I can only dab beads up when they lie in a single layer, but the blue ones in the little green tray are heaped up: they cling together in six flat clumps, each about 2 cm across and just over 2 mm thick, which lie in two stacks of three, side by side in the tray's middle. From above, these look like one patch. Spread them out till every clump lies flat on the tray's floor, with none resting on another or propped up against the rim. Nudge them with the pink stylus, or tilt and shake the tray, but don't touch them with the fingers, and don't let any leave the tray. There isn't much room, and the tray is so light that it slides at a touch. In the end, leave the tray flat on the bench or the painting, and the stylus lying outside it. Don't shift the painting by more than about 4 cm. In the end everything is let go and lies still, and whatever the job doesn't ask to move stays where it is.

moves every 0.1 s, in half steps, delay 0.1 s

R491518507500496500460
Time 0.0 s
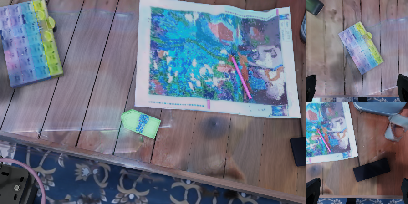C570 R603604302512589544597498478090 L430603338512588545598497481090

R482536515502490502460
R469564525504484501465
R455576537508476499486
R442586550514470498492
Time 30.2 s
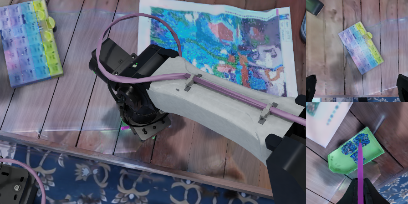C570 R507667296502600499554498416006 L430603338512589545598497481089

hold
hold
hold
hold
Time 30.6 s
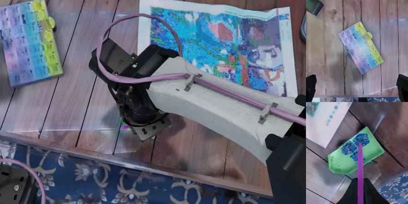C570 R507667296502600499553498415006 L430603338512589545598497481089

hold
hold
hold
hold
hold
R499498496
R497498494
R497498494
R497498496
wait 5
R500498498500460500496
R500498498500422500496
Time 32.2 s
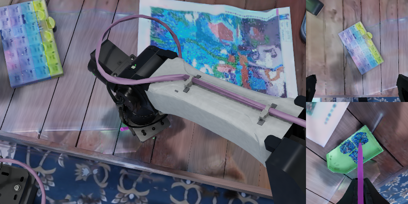C570 R507667296502600499554498416006 L430603338512589545598497481089

R500498498500388500496
R500498500500372500496
R500498500500362500496
R498498500500358500496
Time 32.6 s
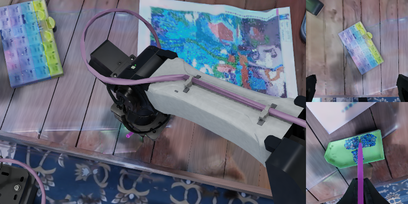C570 R507667296503600500590497456006 L430603338512589545598497481089

R498498502500394502496
R496498503502432502496
R496498503502464502496
R496498503502480502496
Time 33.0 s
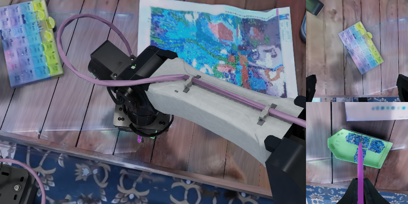C570 R507667296503600501600497495006 L430603338512589545598497481089

R496498503500488502496
R496498503500490502496
R496498503500494502496
R496498503
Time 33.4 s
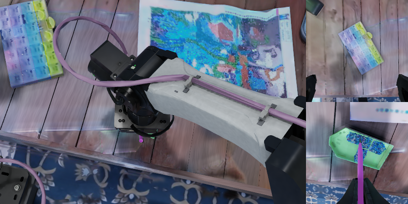C570 R507667296503600501600497500006 L430603338512589545598497481089

R496498503
R496498503
R496498503
R496498503
R496498503
R496498503
R496498503
R496498503
R496498503
R496498503
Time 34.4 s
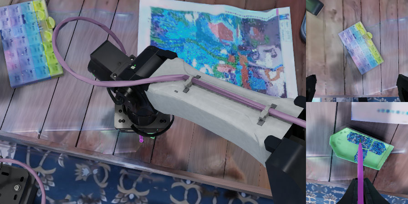C570 R506667297503600501600497501006 L430603338512589545598497481089

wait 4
R500498500
R500496500502502502496
R500496500502522502496
R500498500500544502496
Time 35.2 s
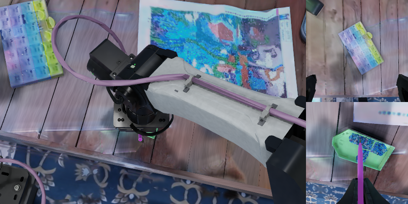C570 R506666297502600502600498500006 L430603338512589545598497481089

R502498498500562502496
R504498497500570500496
R504498497500554500496
R506498497500534500496
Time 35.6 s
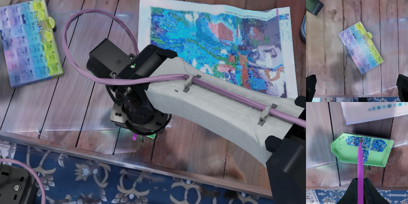C570 R506666297502600501597499474006 L430603338512589545598497481089

R506498497500518500496
R506498497500508500496
R506498497
R505498495
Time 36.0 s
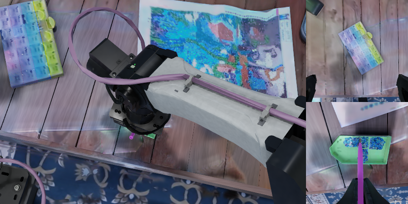C570 R506666297501600501593499464006 L430603338512589545598497481089

R505498495
R505498495
R506496497
R502496500
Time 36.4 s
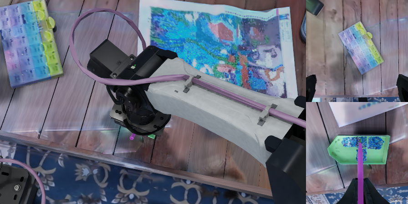C570 R506667297502600501593498464006 L430603338512589545598497481089

R500496500
hold
hold
hold
